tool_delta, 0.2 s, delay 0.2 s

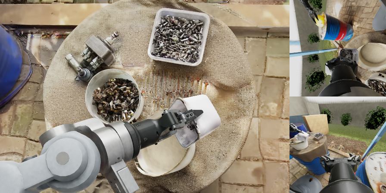R 461 667 -4, -29 57 77, 93 -2 36, 102. L -6 691 118, 70 62 35, -56 79 -27, 5. Camera 881, -17 96 22, 99 17 0

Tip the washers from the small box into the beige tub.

L503510487524501500495
